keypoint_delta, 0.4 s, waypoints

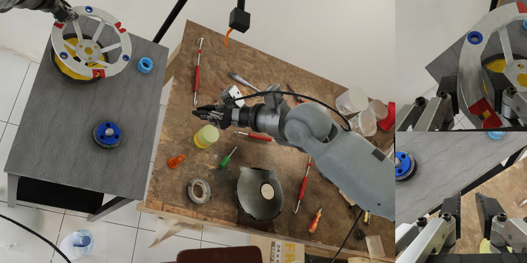R 384 774 386, -47 82 33, 66 8 75, 19. L 43 785 588, 45 77 45, 70 1 -72, 25. Camera 926, 42 84 35, 90 -44 0

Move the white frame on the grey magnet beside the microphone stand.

R356534505520517483524518480 L500500500483500518517500482
